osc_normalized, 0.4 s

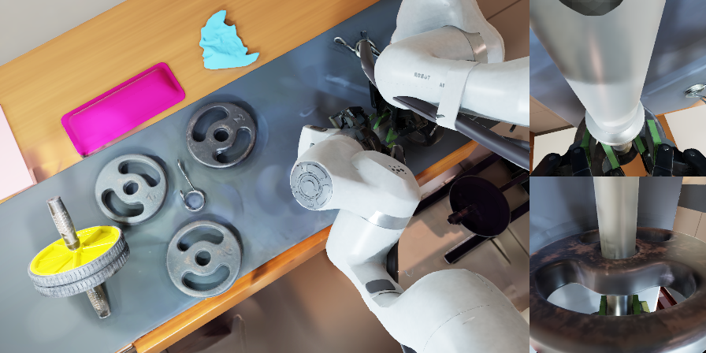R 555 -265 72, -25 18 -95, -97 -2 25, 28. L 558 -247 72, 17 -65 -74, 98 2 21, 59. Camera 390 119 1005, 22 -14 -97, -53 -85 0

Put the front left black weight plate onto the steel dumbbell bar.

[0.004, 0.000, 0.002, 0.000, 0.000, 0.000, 1.00, -0.037, 0.168, 0.194, 0.040, -0.005, -0.001, -0.91]
